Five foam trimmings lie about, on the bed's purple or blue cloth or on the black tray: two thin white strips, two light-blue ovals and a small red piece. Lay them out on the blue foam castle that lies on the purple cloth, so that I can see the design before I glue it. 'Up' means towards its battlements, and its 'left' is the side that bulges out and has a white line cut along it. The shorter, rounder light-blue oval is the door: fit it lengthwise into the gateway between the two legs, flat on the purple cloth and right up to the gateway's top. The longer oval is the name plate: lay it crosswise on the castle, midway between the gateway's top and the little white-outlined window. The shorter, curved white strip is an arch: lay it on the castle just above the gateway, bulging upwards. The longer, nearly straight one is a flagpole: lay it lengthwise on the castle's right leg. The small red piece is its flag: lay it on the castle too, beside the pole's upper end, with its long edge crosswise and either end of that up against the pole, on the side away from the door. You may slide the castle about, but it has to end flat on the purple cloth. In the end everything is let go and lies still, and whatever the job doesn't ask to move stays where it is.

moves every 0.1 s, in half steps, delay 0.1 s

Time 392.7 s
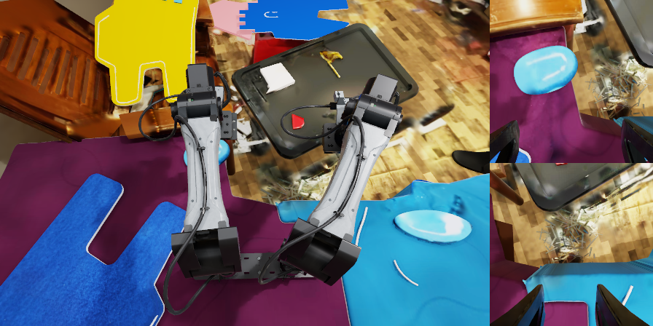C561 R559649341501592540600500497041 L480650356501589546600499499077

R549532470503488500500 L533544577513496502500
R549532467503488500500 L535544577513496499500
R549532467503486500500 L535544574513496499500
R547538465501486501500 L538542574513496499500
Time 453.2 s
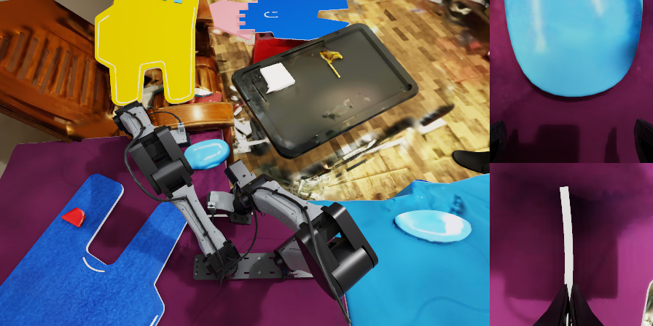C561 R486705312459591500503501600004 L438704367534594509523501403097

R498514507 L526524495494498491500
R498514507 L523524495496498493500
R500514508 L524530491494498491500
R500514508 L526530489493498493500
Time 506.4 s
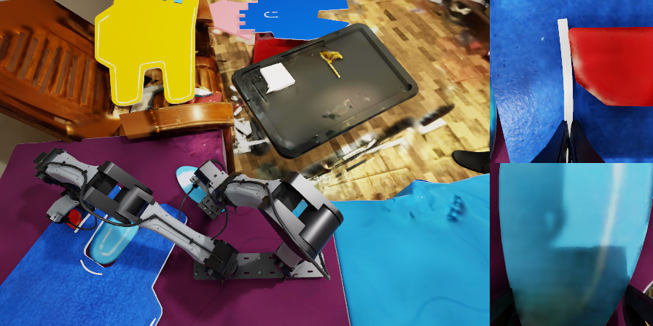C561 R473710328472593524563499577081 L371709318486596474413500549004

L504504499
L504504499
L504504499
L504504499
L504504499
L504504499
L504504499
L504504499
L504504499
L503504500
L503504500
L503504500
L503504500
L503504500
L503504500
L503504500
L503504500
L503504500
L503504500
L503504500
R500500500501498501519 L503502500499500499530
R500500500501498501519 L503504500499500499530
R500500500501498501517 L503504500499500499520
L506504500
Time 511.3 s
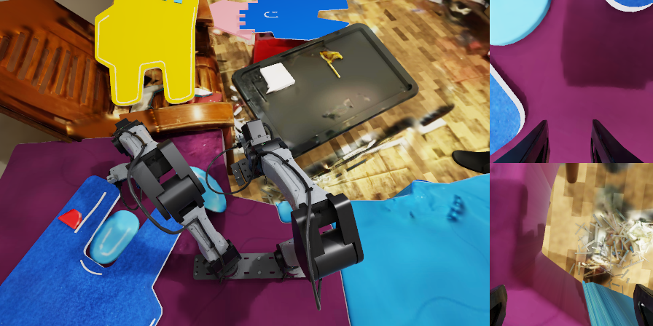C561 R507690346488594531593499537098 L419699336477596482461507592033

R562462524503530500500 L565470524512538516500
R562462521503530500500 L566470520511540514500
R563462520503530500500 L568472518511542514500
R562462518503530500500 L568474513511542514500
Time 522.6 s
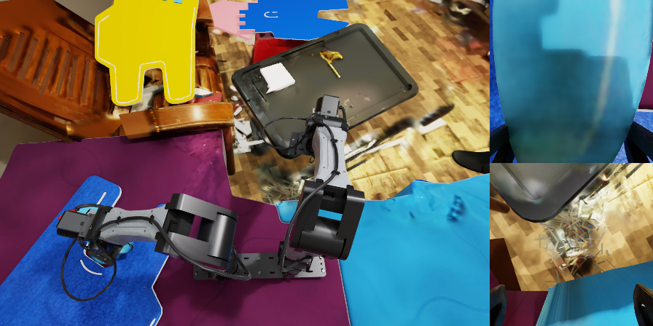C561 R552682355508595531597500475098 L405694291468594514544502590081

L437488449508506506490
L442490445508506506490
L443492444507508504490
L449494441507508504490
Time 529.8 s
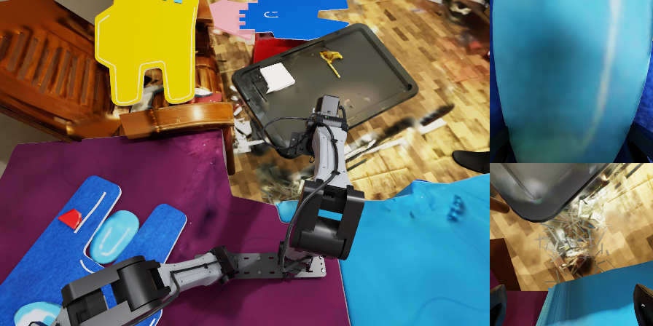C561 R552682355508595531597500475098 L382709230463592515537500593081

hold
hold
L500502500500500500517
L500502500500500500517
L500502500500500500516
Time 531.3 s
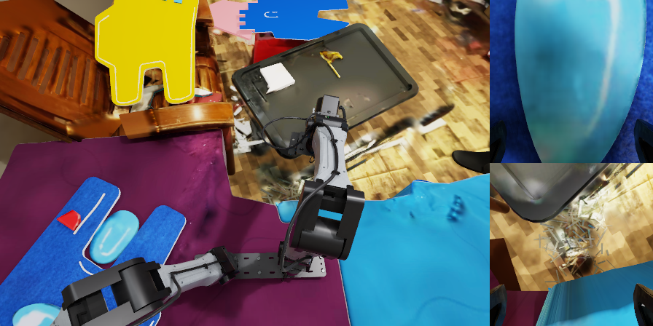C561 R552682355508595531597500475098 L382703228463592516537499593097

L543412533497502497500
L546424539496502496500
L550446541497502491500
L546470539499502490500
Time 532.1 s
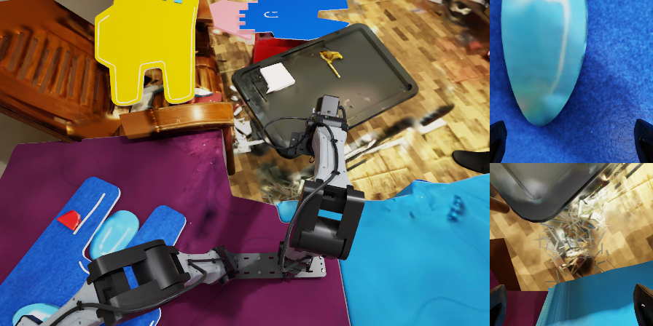C561 R552682355508595531597500475098 L390690234467593516538498592097

L511486512
L511486512
L510486510
L510486510
L510486510
L510486510
L510486510
L510486510
L506490509
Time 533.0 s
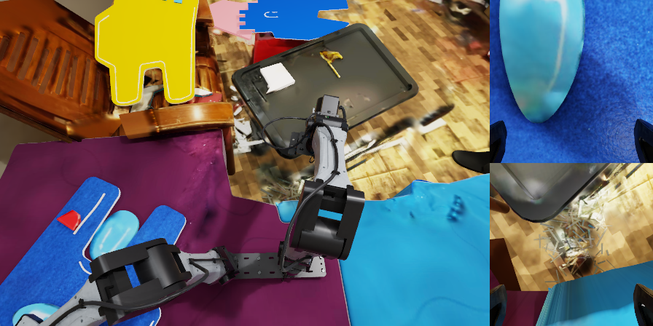C561 R552682355508595531597500475098 L391689235467593515538498592097

L504498504
hold
hold
hold
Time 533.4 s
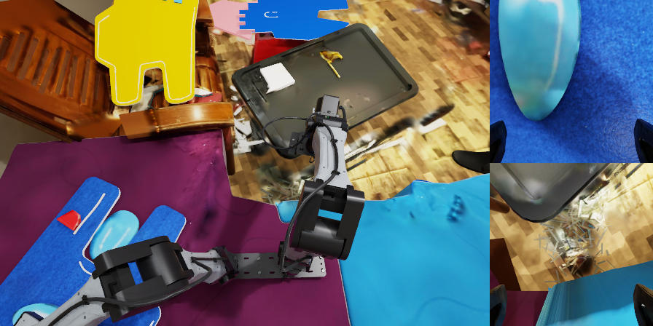C561 R552682355508595531597500475098 L392688235467593515539499592097

hold
L498502516499492499460
L497500528499486499460
L492498549499474501472
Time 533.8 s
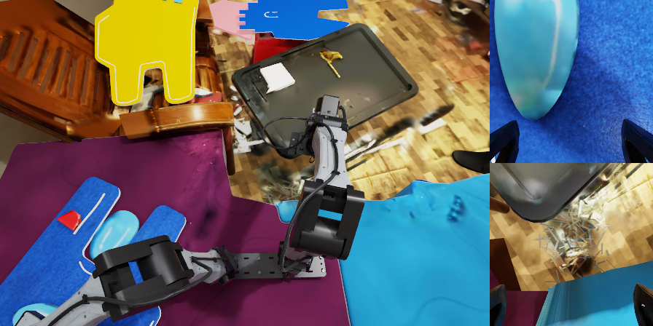C561 R552682355508595531597500475098 L392688237468594515538498593068

L485496559499464504491
L483496566499454504500
L482496565497448506500
L482498562497442506500
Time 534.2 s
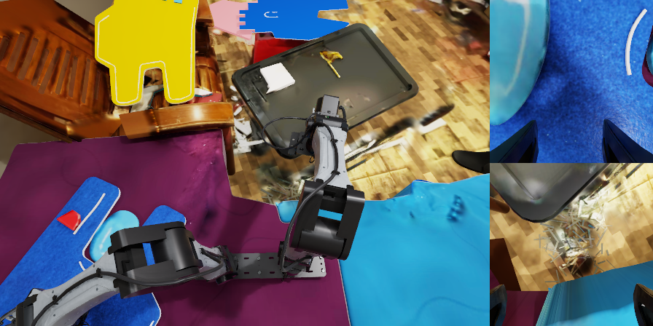C561 R552682355508595531597500475098 L393689250469594511527498596050

L483498561498440507500
L483498558498438507500
L486500558498438507500
L488500559498438507500
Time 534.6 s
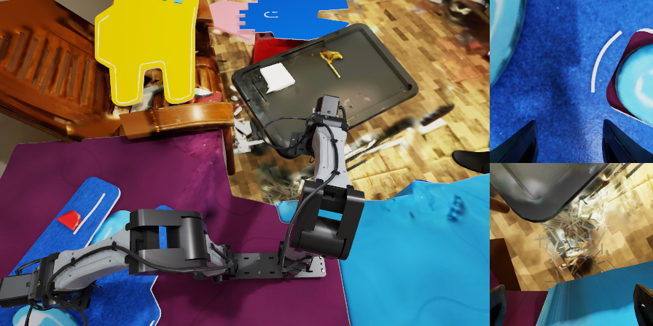C561 R552682355508595531597500475098 L393690264468595503505499600050

L492502561498438507500
L493504559497438508500
L498504558497438508500
L499506557497438508500
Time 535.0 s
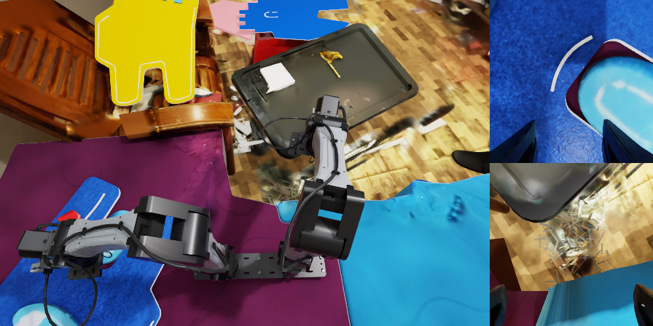C561 R552682355508595531597500475098 L393691277468595494483500599050

L502510557497438506500
L506516558497438503500
L506518558496438501500
L506516558496440504500
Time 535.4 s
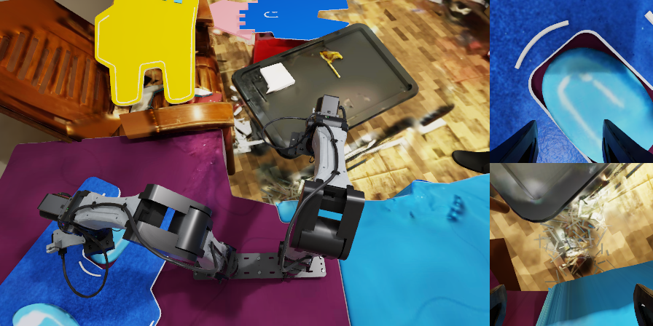C561 R552682355508595531597500475098 L396692290469594487461500592050

L509516558496440504500
L510518557494442503500
L513520557494444503500
L516522557493446501500
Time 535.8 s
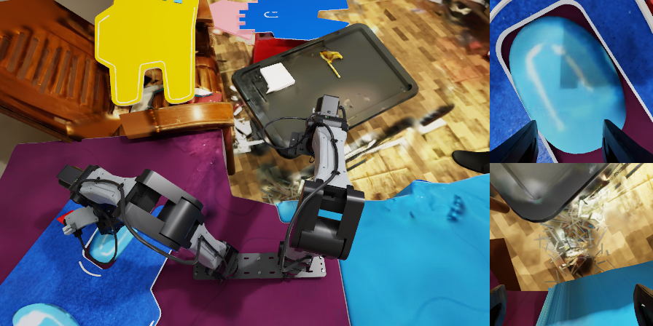C561 R552682355508595531597500475098 L398694304472594480441500581050

L520522556493446501500
L523522556493448501500
L529524553492448500500
L521520527492460500500
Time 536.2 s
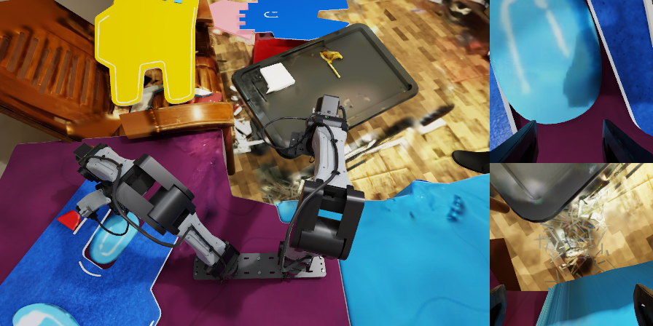C561 R552682355508595531597500475098 L401697317476594476426498567050

L519528517489464500500
L518532510489468500500
L514534512489474500500
L508538506492482500500
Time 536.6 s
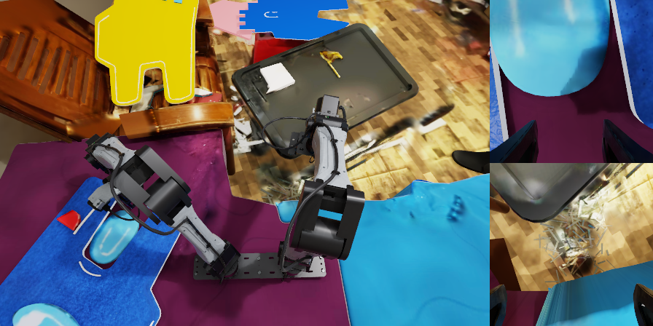C561 R552682355508595531597500475098 L404700323480594472417499555050

L503536497492486500500
L497536489492490500500
L497538489492492500500
L499538487490494498500
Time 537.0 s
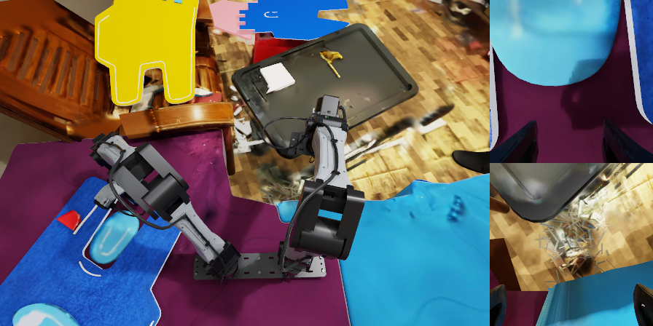C561 R552682355508595531597500475098 L405704325481594471414498551050

L499538484490496498500
L499540484490496498500
L500540483490496498500
L499534484490496498500
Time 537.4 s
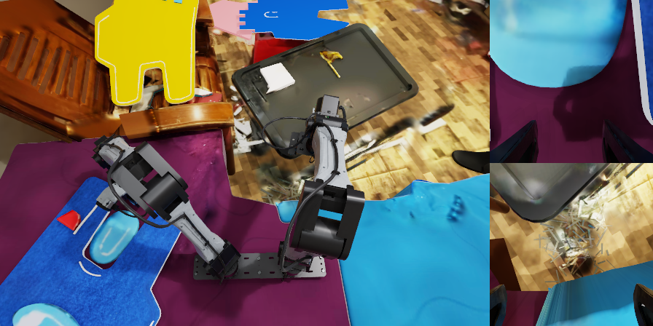C561 R552682355508595531597500475098 L405707325481594471413498550050

L499528484490496498500
L499522484490498498500
L500520483490498498500
L500520483489498497500
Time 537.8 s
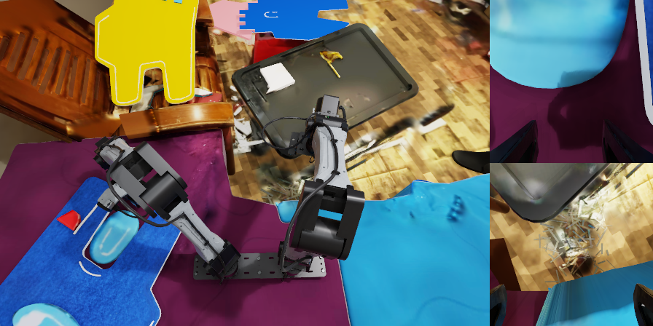C561 R552682355508595531597500475098 L405708325481594471413498550050

L500520483489498497500
L500520483489498497500
L499518482489498497500
L499518482489498497500
L500518483489498497500
L500518483489498497500
L500518483489498497500
L500518483489498497500
L500518483489498497500
L500518483489498497500
L500514486492498497500
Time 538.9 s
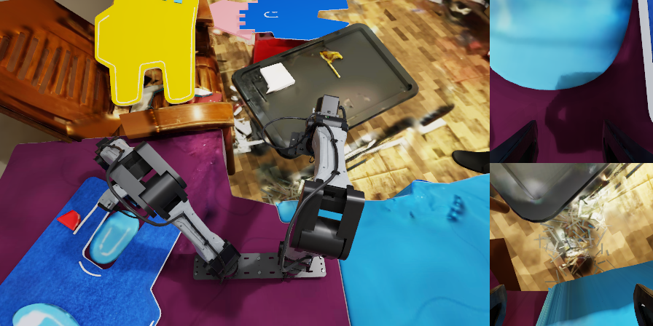C561 R552682355508595531597500475098 L405709325482594470413499550049

L499506490
L500498494
L500498494
L500498494
L500498494
L500498494
L501498496
L501498496
L500498497
hold
L496498487
L490498479
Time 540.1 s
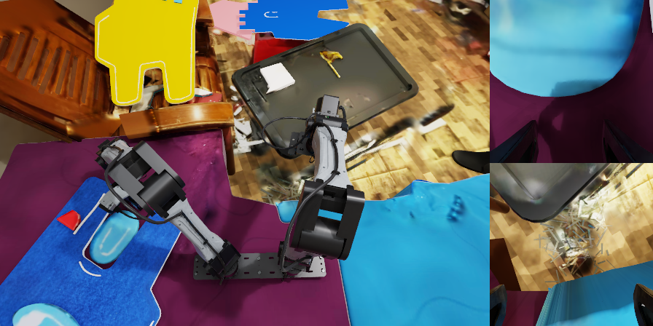C561 R552682355508595531597500475098 L405711324482593468413501550049

L488498470
L488496467
L489494480
L489492486
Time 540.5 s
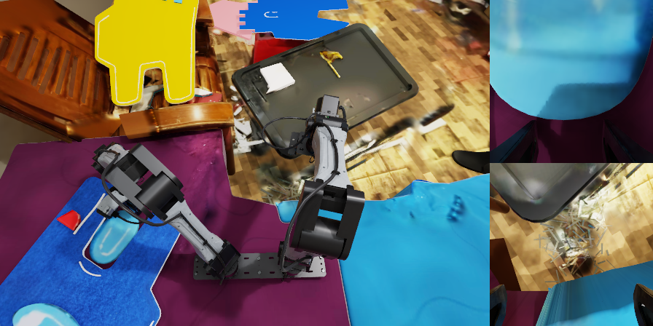C561 R552682355508595531597500475098 L404711319484593466412503548049

L490492484
L490490481
L490490481
L490490484
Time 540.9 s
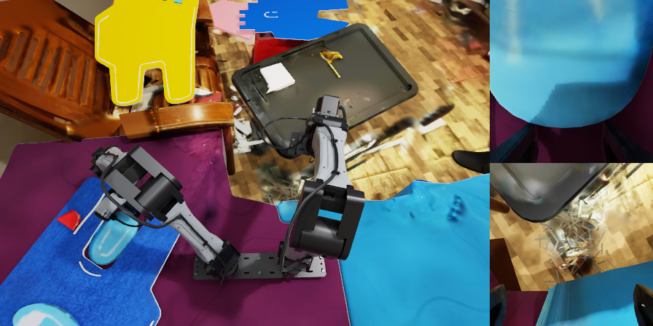C561 R552682355508595531597500475098 L403711317484593466412503548049

L490490484
L492490489
L493490490
L494490494
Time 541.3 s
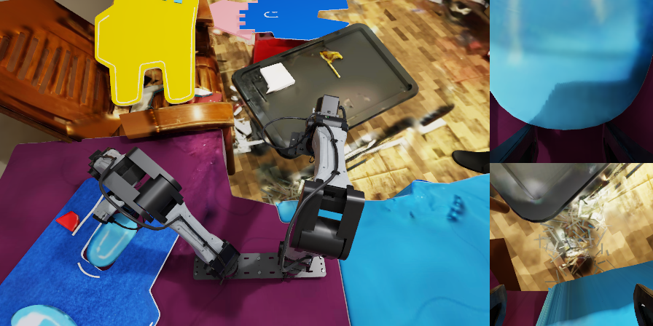C561 R552682355508595531597500475098 L402711316484593466412503548049

L496490496
L496490496
L496490496
L496490496
L496490496
L496490496
L496490496
L494490497
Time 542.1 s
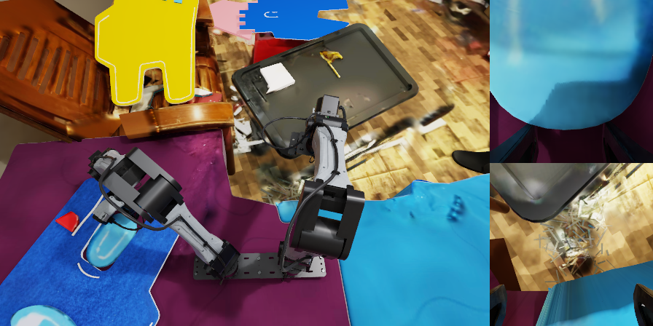C561 R552682355508595531597500475098 L403711315484593466413503549049

L494490500
L494492503
L496494504
L496494504
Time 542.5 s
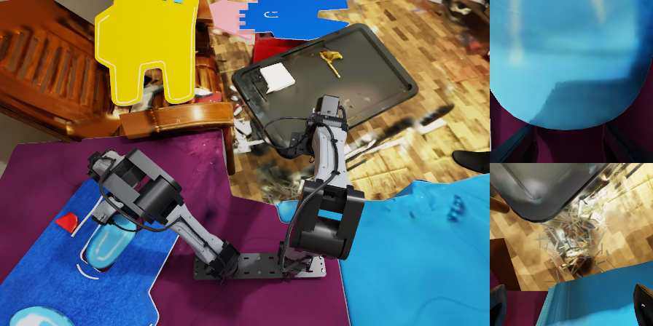C561 R552682355508595531597500475098 L402711315484593467413502549049

L496494504
L496494504
L496494504
L497496503
L497496503
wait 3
L503492511
L508486520
L511466526
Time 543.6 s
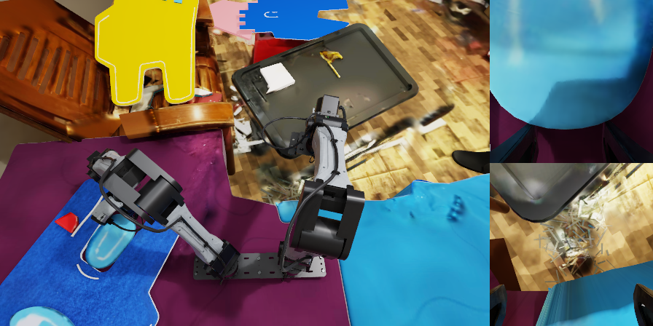C561 R552682355508595531597500475098 L402710315483593467413502549049

L511448528
L511430523497498503500
L511420514494498503500
L513418502486498505500
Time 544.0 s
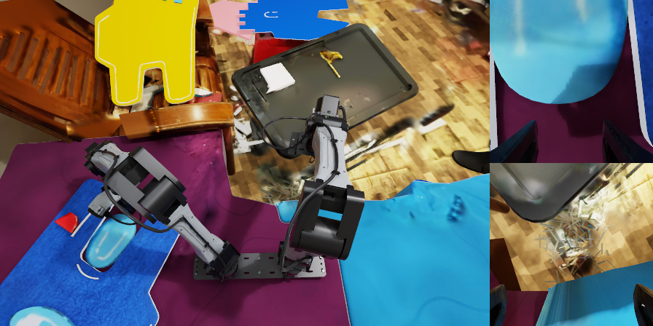C561 R552682355508595531597500475098 L402703319481593468413499550049

L513420496477498508500
L513430490472498508500
L513436488469496511500
L512452483472496508500
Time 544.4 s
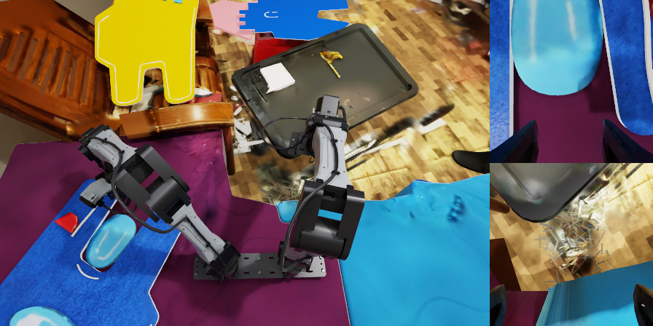C561 R552682355508595531597500475098 L401691320475589461413498550049

L512466483473496507500
L510484487480498502500
L507496493486498500500
L506504497489498497500
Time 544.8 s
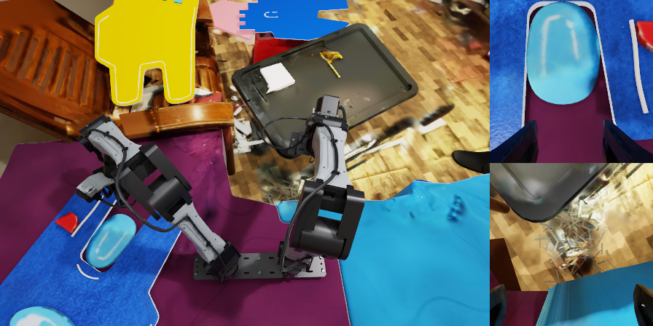C561 R552682355508595531597500475098 L402684318471584453413498549049

L506508500492498497500
L506510503493498496500
L506514503493500496500
L506514503493500496500
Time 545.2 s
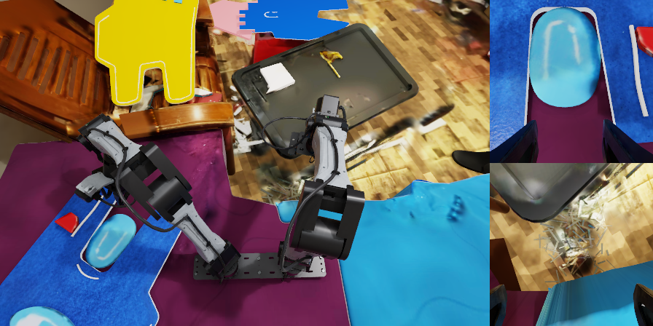C561 R552682355508595531597500475098 L402683317471583452413498549049

L506514506494500497500
L507514504493500496500
L507514504493500496500
L507514504494500494500
L506514506496500496500
L506514506496500496500
L506514506496500496500
L506514506496500496500
L506516506496500496500
L504514504496500496500
L506510503
L504506501
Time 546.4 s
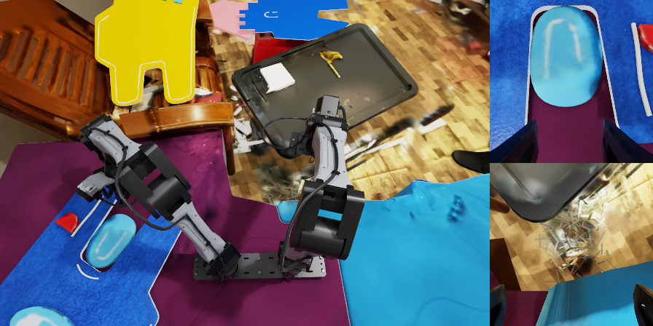C561 R552682355508595531597500475098 L402684318472582451413499549049

L504504501
L504504501
L504504501
L504504501
L504504501
L503504500
L501504501
hold
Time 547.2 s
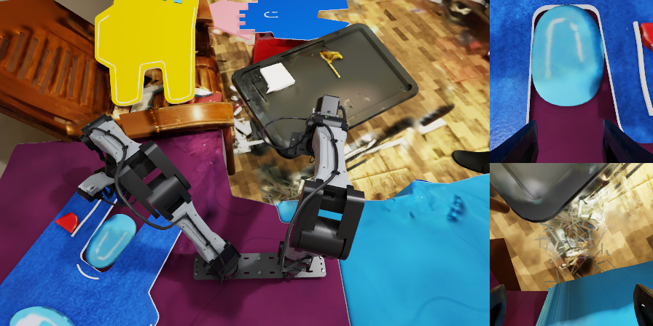C561 R552682355508595531597500475098 L403685318472582450413500549049

hold
hold
hold
hold
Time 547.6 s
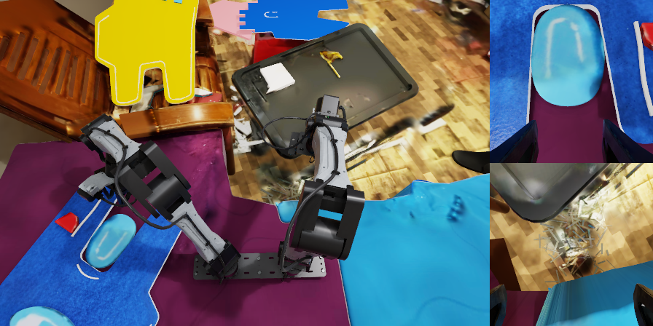C561 R552682355508595531597500475098 L403685318473582450413501549049

hold
hold
hold
hold
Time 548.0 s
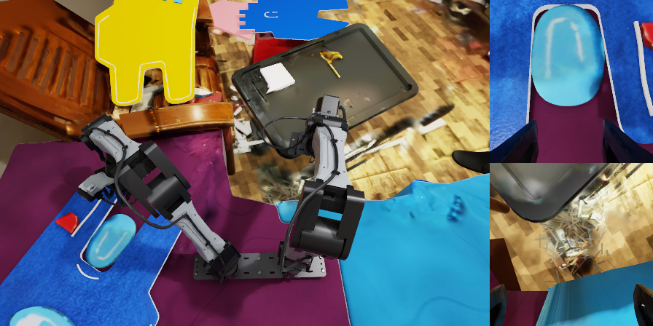C561 R552682355508595531597500475098 L403685318473582450413501549049

hold
hold
hold
hold
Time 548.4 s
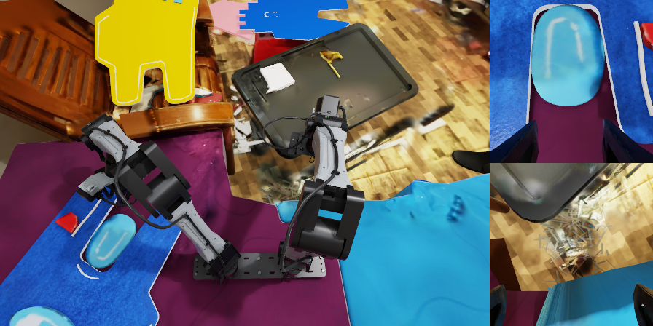C561 R552682355508595531597500475098 L403685318473582450413501549049

done
